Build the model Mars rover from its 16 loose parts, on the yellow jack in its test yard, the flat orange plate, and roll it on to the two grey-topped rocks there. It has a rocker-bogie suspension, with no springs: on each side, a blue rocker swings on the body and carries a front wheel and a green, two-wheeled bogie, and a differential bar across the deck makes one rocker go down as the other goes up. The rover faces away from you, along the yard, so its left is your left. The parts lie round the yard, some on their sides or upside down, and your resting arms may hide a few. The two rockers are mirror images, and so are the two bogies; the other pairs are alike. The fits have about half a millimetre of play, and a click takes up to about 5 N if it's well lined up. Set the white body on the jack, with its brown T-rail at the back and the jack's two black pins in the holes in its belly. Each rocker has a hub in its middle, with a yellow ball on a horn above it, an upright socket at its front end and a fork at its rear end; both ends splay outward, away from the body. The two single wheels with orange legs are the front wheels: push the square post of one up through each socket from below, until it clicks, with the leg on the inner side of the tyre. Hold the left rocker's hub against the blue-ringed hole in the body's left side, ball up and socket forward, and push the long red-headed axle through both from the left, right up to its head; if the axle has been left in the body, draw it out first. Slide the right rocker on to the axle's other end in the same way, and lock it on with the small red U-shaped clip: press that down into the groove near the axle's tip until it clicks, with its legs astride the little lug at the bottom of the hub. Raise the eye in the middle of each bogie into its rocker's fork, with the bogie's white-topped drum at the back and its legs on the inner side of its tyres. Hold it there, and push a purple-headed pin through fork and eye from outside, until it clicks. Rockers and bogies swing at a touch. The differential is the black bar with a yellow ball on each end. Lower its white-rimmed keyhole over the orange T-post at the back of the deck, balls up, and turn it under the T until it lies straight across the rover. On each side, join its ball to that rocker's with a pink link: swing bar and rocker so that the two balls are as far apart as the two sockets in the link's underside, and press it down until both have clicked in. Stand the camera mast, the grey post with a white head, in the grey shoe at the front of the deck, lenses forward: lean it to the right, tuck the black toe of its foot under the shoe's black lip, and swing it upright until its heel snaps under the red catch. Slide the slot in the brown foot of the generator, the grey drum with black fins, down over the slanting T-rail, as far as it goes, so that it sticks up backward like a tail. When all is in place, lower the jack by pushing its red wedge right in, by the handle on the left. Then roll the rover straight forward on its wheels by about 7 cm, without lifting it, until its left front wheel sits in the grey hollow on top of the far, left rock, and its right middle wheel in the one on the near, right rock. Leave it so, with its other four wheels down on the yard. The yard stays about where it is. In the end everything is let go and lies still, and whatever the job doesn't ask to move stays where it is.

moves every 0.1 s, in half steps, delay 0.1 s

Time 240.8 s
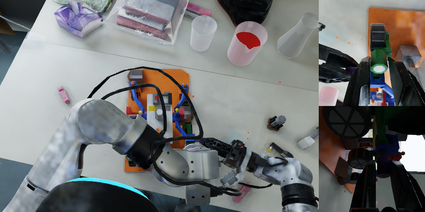C568 R526644283409503541496400499014e565619231 L520648271504597526400504499018e479585276

R494500499 L502500500
R486502502500498502490 L504500501498496502490
R482502503 L508498501500496500490
R480502501501496504490 L510496500
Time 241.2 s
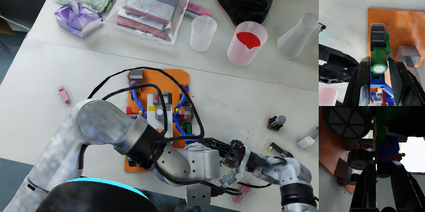C568 R525644283409503541496400498014e565619231 L520648271502597525400503498018e480585276

R482498499501496504490 L512494500501502494490
R479498497499494506490 L516494500503504491490
R487498496 L516494500503504491490
R489500496 L514494500503504491490
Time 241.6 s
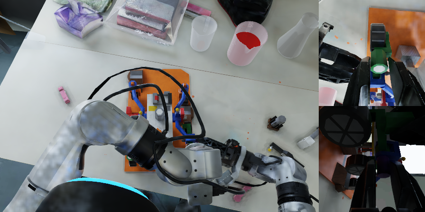C568 R523644283408501539498400498014e564620231 L521647271502597525400503497018e480585275

R496500499500500500490 L508498499501502496490
R502500500 L500500500500500500490
L500502500
hold
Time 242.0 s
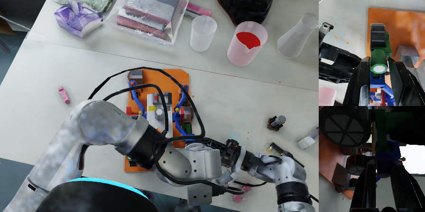C568 R523644283408501539498400498014e564620231 L520647271502597525400503497018e480585275

hold
hold
hold
R500502500500502498514 L500500500500500500514
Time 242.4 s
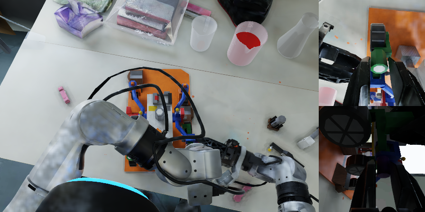C568 R523644283408501539498400498014e564620231 L521648271502597525400503497018e480585275

R500500500500502498513 L500500500500500500514
R500500502500502500511 L498500500500500500510
R503498504
hold
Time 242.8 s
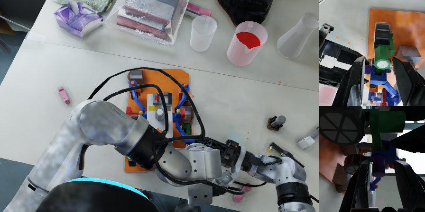C568 R523644283408502539497400498025e565620231 L521648271503597525400504498030e480585275

hold
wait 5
R507500495 L493476497495496497500
R517500491 L487450496491494493500
R530500487 L457434513466480477500
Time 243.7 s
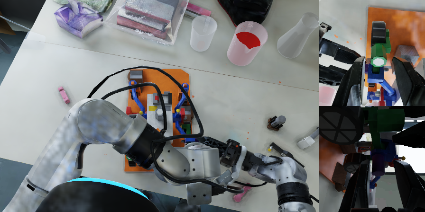C568 R524644283408500540499400498026e565620231 L520646272503597524400504495030e476585277

R538506484497502496500 L430434529446468462500
R555510488484518490505 L402442549435454445500
R570514492474534486505 L402448547438454435500
R589514503459550482500 L403452557447450427500e304544451
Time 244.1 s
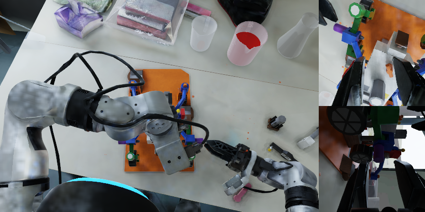C568 R531645280411506546495400504029e566617229 L505635280524597498409521463030e449586282

R593510512455558483500 L408452562456448422500e339538423
R599508515447562486500 L412454572463442419500
R602508517446564488500 L413458578467436418500
R605508514440564493500 L421458577476438425500
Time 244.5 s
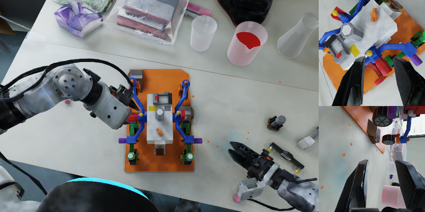C568 R548650282433533567490407536030e569609220 L487631293564576490445536425030e420594270

R608516508433564496500 L426460574483442430500
R611514499426564503500 L444464559492456445500
R614514491422566508500 L457466547495464456500
R616510480421570514500 L480470527500480474500
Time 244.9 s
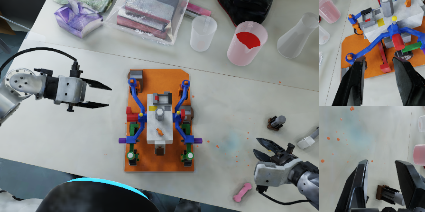C568 R566652284459563566507430571030e570600220 L474628304587549508487537408030e413597261

R617510470420576516500 L492478515502490484500
R609508459424580518500 L501484506503498491500
R601508448426582519500 L503488504503500493500
R581516445436576518500 L504490501
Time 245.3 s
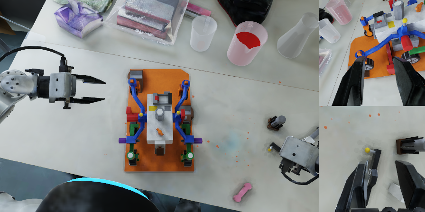C568 R584653282476586545546469583030e570598224 L472626307590543513495538407030e412598260

R569518445444572515500 L504490501
R554518445455556507500 L502492502
R543516453464544503500 L502494502
R529510465478524499500
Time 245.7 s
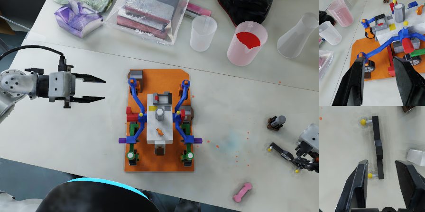C568 R594656276480594528576497565030e570600229 L473625307590541513496538408030e412598260

R519506479487512496500
R514502484493504495500
R510500488495502495500
R513500490495500495500
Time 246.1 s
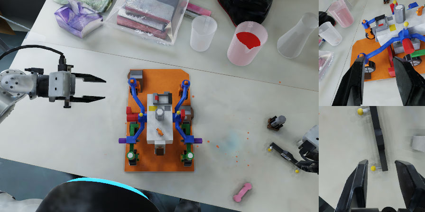C568 R595657274481595523580501560030e570601231 L473624307591540513496539408030e412598260

R513498490495500495500
R513498492
R503500495
hold
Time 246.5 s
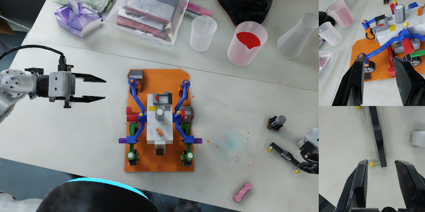C568 R597657273483596522580501560030e570601231 L473624307591540513496539408030e412598260

hold
hold
hold
R499524504502502500500
R495548509
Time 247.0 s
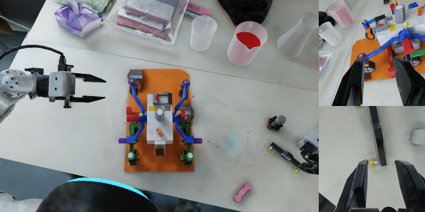C568 R597658273483596521580501560030e570601231 L473624307591540513496539408030e412598260

R492560511
R494558511500502500500
R499536504
R500518502
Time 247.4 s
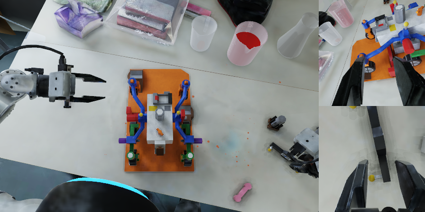C568 R595667275483596522581501559030e569606234 L473624307591540513496539408030e412598260

R502502500500500500469
R498502500500500500469
R498504500500500500483
R496504501500498500492
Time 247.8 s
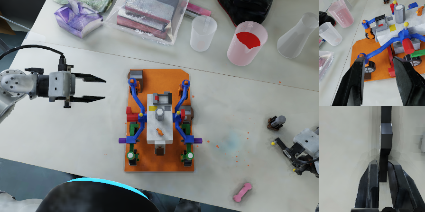C568 R596667275484596523581500558009e568607234 L473624307591540513496539408030e412598260

R498504498500500502492
R496504499500500502492
R498504498
R498504498
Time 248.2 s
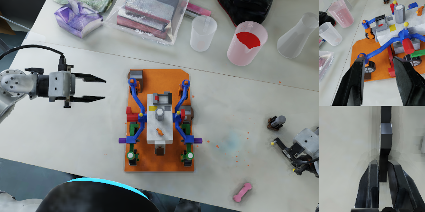C568 R596667275484596523581500559009e569607234 L473624307591540513496539408030e412598260

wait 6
R494482501500500502492 L513496504502500516500
R489460506503500504492 L528494508505500532500
R454442527517500520492 L542494510508498551500
R426430548531504532492 L546500511507492562500
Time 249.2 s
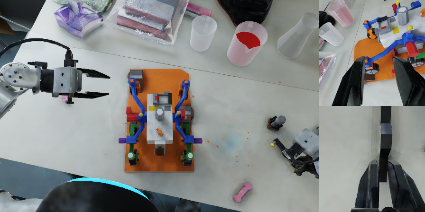C568 R594665274482596522581502558009e569605232 L476621308586548514492542409030e414595262

R395428566541508544492 L555500514505486562500
R379420581548510549492 L555502516505478560500
R372416588552514553492 L562498519501466548500
R372410588552516553492 L565494518499456536500
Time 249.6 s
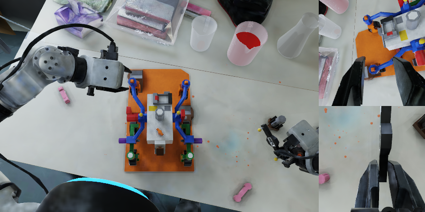C568 R578656282462583541583511554009e570600226 L490618310566572521482542411030e422589271

R370406588554518552492 L577488515489446508500
R371402586554518550492 L583480512483440482500
R373396582554520550491 L584468508476444451500
R373392580554524552491 L583458502475454429500
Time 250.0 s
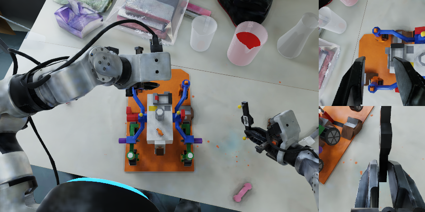C568 R556645294448555565585523548009e570600221 L507616311558575533507536407030e439588281

R373392570550526553491 L571452501473460415500
R378392565548528551491 L571442499474466407500
R393400553541526542491 L559440501477468414500
R405410543534524537491 L553442502478470424500
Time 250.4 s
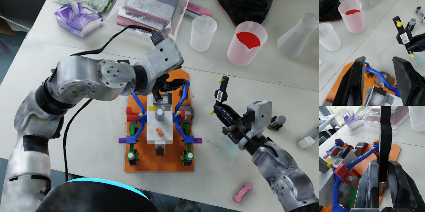C568 R535631305449519584583538542009e569609221 L520610312579549538540506408030e445604283

R429434527522518527491 L537452503485476444500e520550487
R446446518517514520491e474558526 L527466502487482457500e517536489
R473464510511508508491e484532515 L514480502495490479500
R486474504510504502492 L512492496499498492500
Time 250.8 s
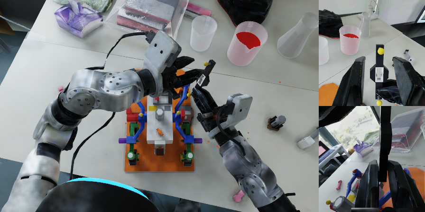C568 R524622310457502590580548536009e565620225 L525603313585526546551481416030e448615281

R498478502508502497492 L503498495
R498478500508500499492 L505498495
R496478501508498501492 L505500495
R496478501508498501492 L503500495
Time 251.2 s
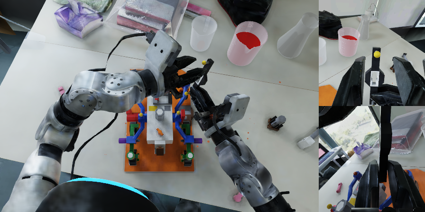C568 R523622311459502591580548535009e564622226 L526602313585524546551479417030e449615280

R498480500508500499492 L503500495
R500486500 L504498497
R500492500 L502498498
hold
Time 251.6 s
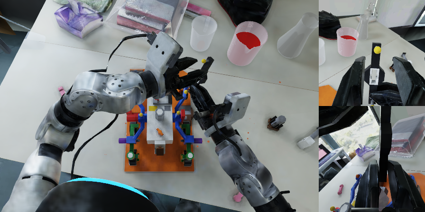C568 R523619311458499591580547537009e564622226 L526602313586524545550479416030e449615280

hold
hold
hold
L516502512504504501500
L532502522507508505500
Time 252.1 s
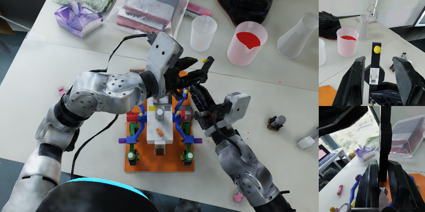C568 R523619311459499591580546537009e564622226 L527602313586524545550480416030e450615281

L538508527505504505500
L534512527
L521512517
L508506511
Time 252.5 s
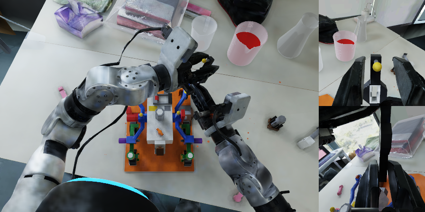C568 R523619311459499591580546537009e564622226 L533603316587525543548483414030e453613282

L501502504500500500470
L500500500500500500470
L500498500500500500482
L500498500502500500489
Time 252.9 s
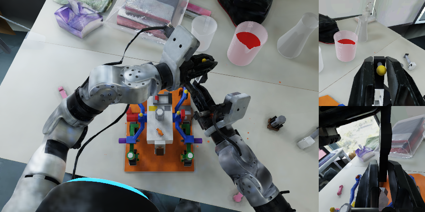C568 R523619311459499591580546537009e564622226 L533603317586525544548483414012e454612282

L500498500500500500489
L500498500500500500489
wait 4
R500502500498498500514
R500502500498498500513
R500502500498500500510
hold
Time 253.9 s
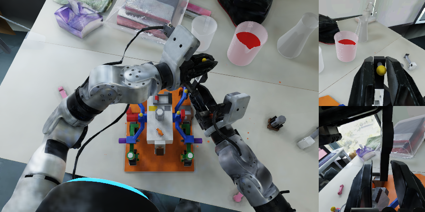C568 R522619311458499591580546538020e564622226 L533603317586525544549484414012e454612282

hold
hold
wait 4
R507500483
R515500467
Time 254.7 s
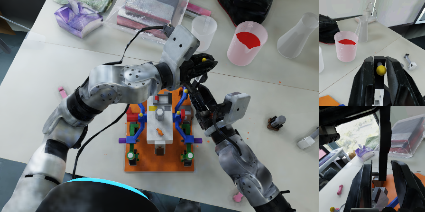C568 R523619310459499591581546537020e564622225 L533603317586525544549484414012e454612282

R524504460502488498500 L494506487508514513490
R525504464503476495500 L490514471514530526490
R533518475501460492500 L478526451523548547490
R538528484497452490500 L474536435525560561490
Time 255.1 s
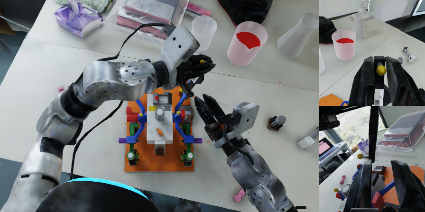C568 R526621304450501587578544545020e567617220 L532603314588530536540493408012e452607283

R541536490491452491500 L462544425527566571490
R541538490487456492500 L457554419526566577490
R533538489483466493500 L451564418522566578490
R529536490485474492500 L447570419518566578490
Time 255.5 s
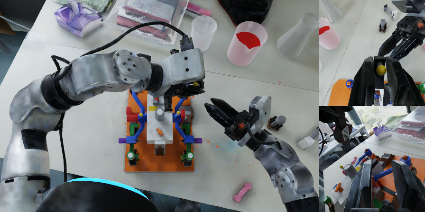C568 R531624303427506569564542564020e569611223 L527609298579560508497518402011e449592284

R519526491489486496500 L446574425513564573490
R514516496493496497500 L449570433512562565490
R506508497 L453570444509558557490
R504504499 L456568450506556552490
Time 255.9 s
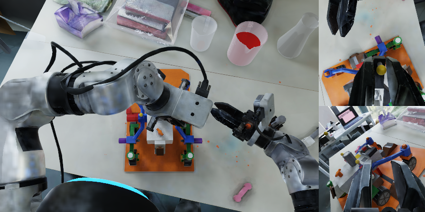C568 R533628301422511561559543568020e569611226 L518620282547588489451515414011e452582282

R504504499 L462568463504552542490
R506504501 L468568473503546536490
R506502501 L480560489501530522490
R504502501 L490552498502516512490
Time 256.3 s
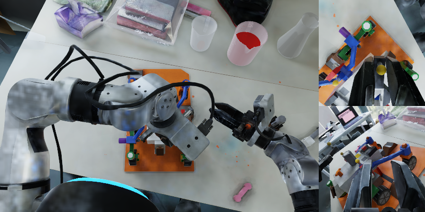C568 R533628301422511562560544567020e569611226 L511631274519596480425502434011e456581282

L495530505
L499514506
L501506506
L501504508
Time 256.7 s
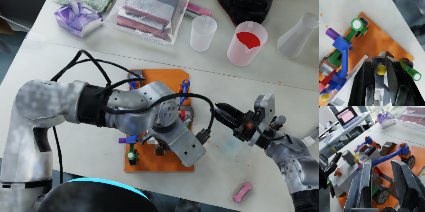C568 R534628301422512562560544567020e569611226 L509636273514597480421499439011e458583283

L501504506
L501504506
L501502506
L501502504
hold
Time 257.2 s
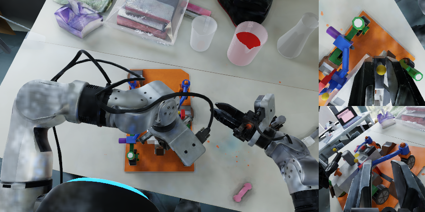C568 R534629301422512562560544567020e569611226 L509637274515597480422499438012e458583283

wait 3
L502504500
L506508501502500498490
L506510501502498498490
L504510501504498497490
L502508500
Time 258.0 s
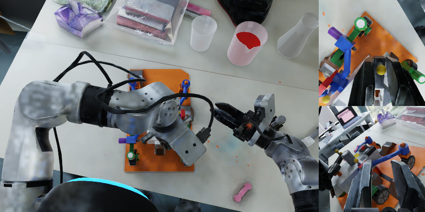C568 R534628302422512562560544567020e569611226 L510638274516597481422501437012e458584283

L500504498
hold
hold
hold
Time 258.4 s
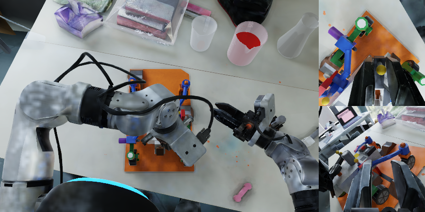C568 R534628302422512562560544567020e569611226 L510639274517597482422502437012e458584283

hold
L498500500
hold
hold
hold
hold
L498500500
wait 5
L498504500
L498508500
L500508500
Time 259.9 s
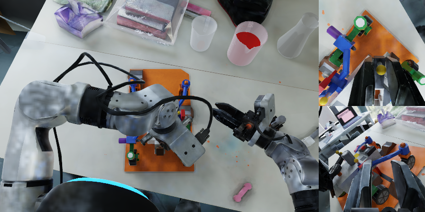C568 R534628301422512562560544567020e569611226 L510639274517597482422501437012e458585283

L500508500
L500510500
L500510500
L500506500
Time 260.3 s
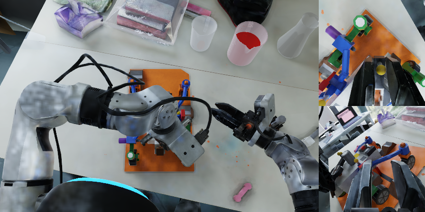C568 R534628301422512562560544567020e569611226 L510640274517597482422502437012e457585283

hold
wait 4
L502504500
L502508500
L502510500
